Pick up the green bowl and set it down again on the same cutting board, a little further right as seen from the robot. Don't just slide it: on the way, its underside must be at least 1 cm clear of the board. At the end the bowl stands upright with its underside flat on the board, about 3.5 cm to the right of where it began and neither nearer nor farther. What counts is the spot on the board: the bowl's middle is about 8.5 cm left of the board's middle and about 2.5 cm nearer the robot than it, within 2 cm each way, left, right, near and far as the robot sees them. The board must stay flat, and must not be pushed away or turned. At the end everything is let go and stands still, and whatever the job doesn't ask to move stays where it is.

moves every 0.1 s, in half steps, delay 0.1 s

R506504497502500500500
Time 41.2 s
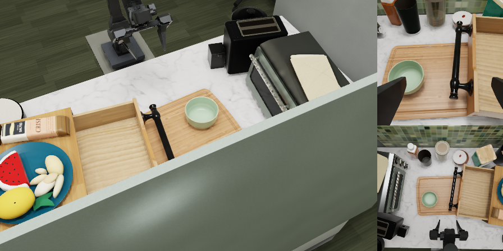C554 R473703466534563431410501456087

R523514488506496505500
R548530480513492507500
R571548473519490512500
R591566474523488516500
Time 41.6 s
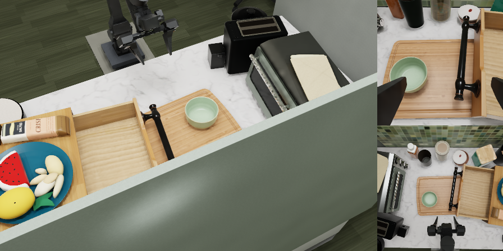C554 R480707463534569436412500453086

R603584478524488520500
R612596484524486524500
R615606495522484524500
R610610506520484524500
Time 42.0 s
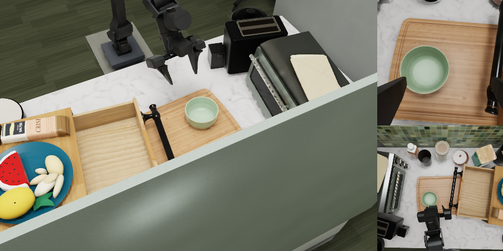C554 R504728459527585454418495443086

R599606517516486524500
R580592522512488521500
R560574520508490517500
R535546511505494511500
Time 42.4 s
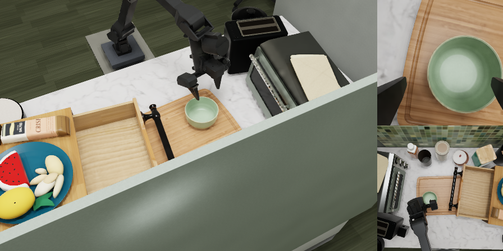C554 R521748464517592465425489435086

R514518505
hold
hold
hold
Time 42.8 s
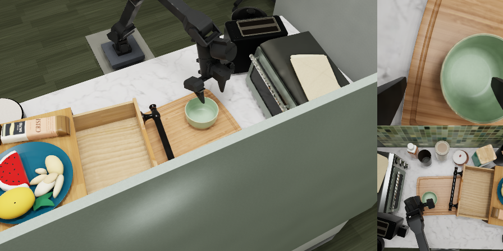C554 R522750465516593466426488434086

hold
R500506498500502500460
R504514498500500500460
R504516496500500500461
R504518496500500500482
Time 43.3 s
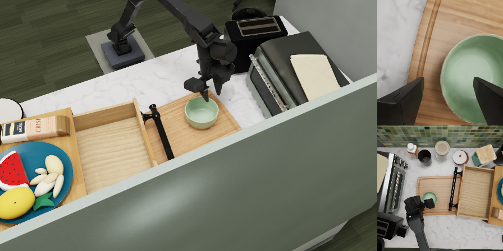C554 R523752464516593465426488434028

R502512498
R500512498
R502512500
R500514500
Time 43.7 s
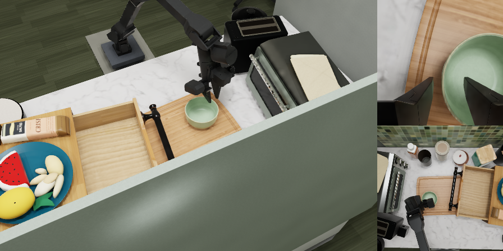C554 R523754464516592465426488434031

R500514498
R500512498
R500510500
R502510500
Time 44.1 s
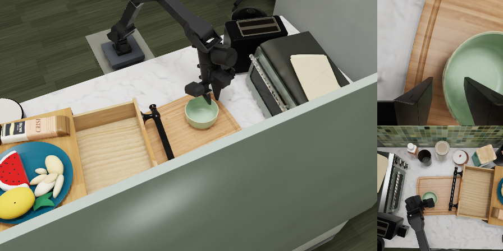C554 R523756464516592465426488434031

R502506500
R500508500
R498510498
R498512498
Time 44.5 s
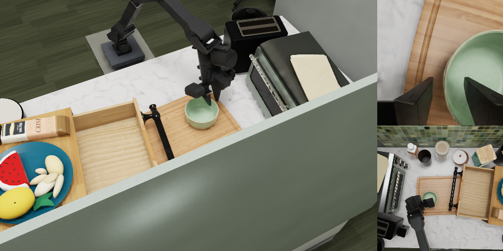C554 R523758464516592465426488434031

R500512500
R500510500
R500510500
R500508500
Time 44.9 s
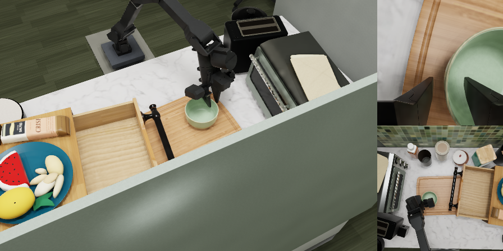C554 R523759464516593465426488434031

R498506500
hold
hold
hold
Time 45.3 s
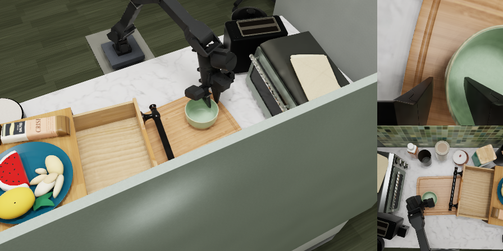C554 R523760464516593465426488434031

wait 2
R500500500502502500469
R500502500502502500469
R500500498500500500484
hold
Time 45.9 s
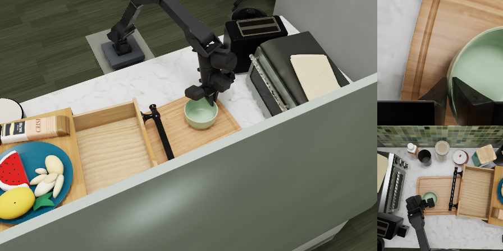C554 R523760464515593466425488435004

hold
hold
R500484500
R500470500
R493462493
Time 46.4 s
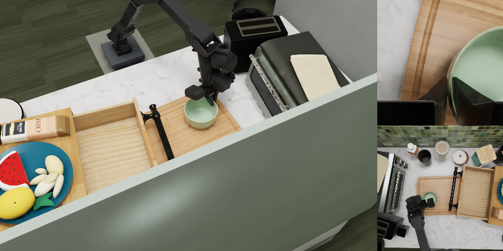C554 R523758464515593466425488435004

R487462491
R491476491
R498490498
R502496500
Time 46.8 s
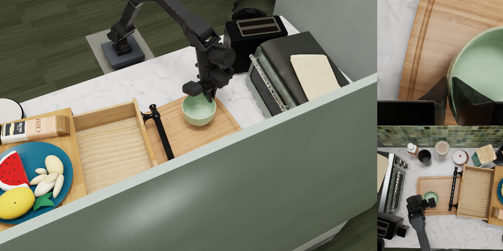C554 R521753462515593466425488435004

hold
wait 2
R490500495
R487500491
R485498489
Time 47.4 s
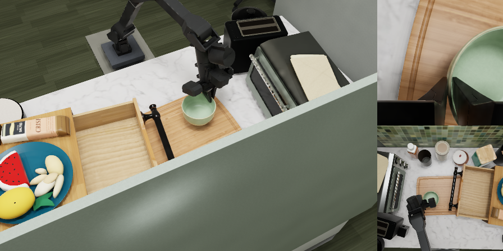C554 R521753462515593466425488435004

R489502491
R489508493
R490510495
R492508495
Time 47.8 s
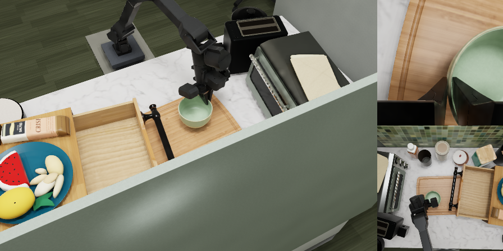C554 R518754460515593466425488435004

R496506496
R498508498
R496508498
R498510498
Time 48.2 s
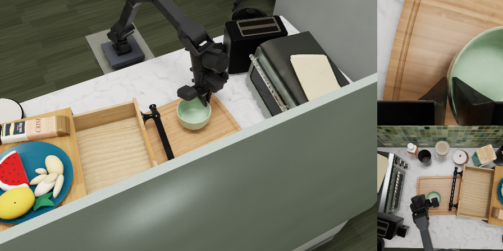C554 R517756460515593466425488435004

R498508498
R498504498
R500506500
R500508500
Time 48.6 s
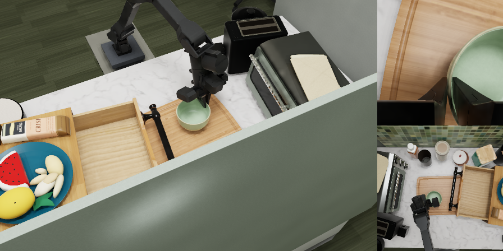C554 R517757459515593466425488435004

R500510500
R500510500
R500512500
R500510500
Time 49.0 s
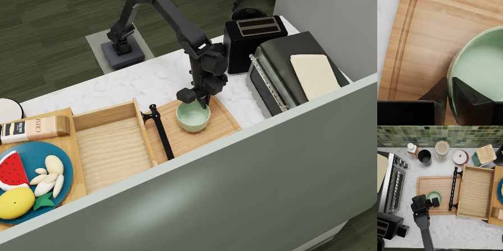C554 R517759460515593466425489435004

R500510500
R500506500
hold
hold
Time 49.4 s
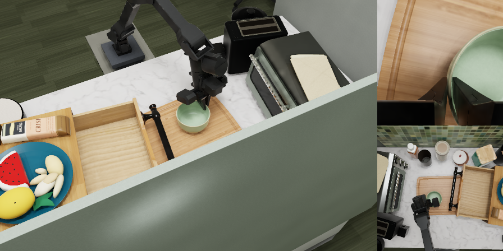C554 R516760460515593466425488435004

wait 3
R500500500500500500540
R498500500500500500540
R500494500500500500540
R500490500500500500540
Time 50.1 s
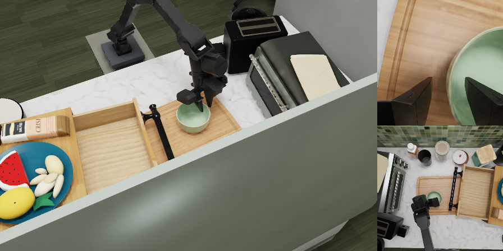C554 R517760459515593466425488435052

R500468500500500500535
R498452504500500500524
R491430509495500493500
R487418515487498489500
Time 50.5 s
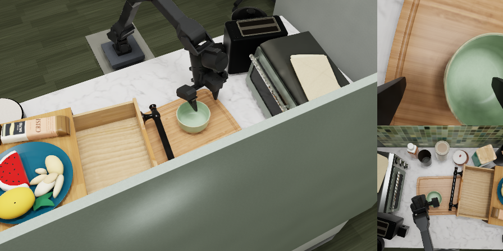C554 R516753460516592465425489435087

R478412524483498486500
R473412530481496484500
R473422528483498486500
R476432524485498489500
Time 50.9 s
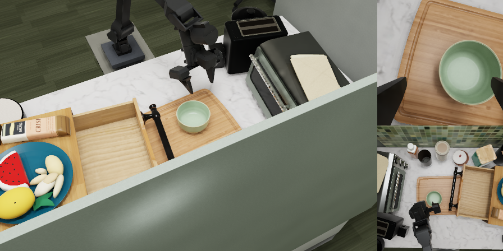C554 R512735464525586456425488435086

R485464515493500493500
R495488506
hold
hold
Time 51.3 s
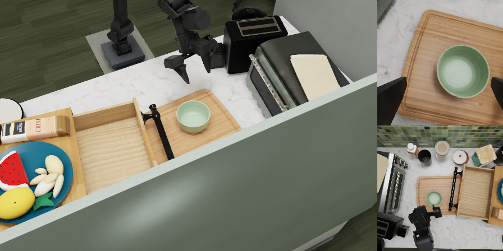C554 R510729466529582451425488435086

hold
hold
hold
hold
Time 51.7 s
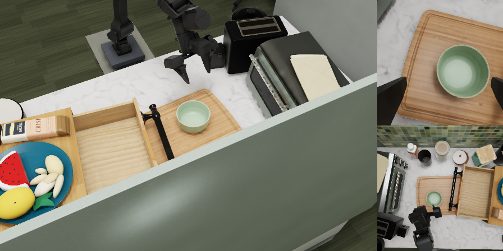C554 R510729466529582451425488435086

hold
hold
hold
hold
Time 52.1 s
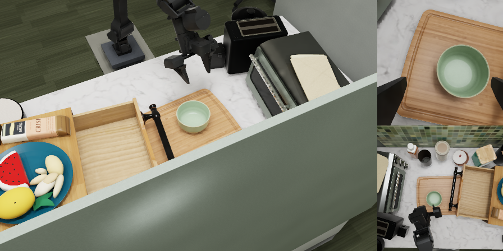C554 R510729466529582451425488435086

hold
hold
hold
hold
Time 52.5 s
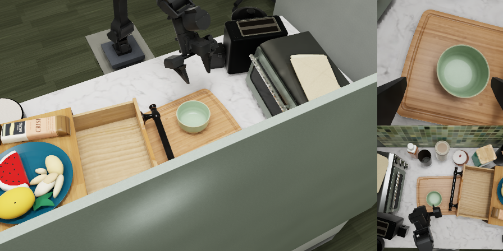C554 R510729466529582451425488435086

done
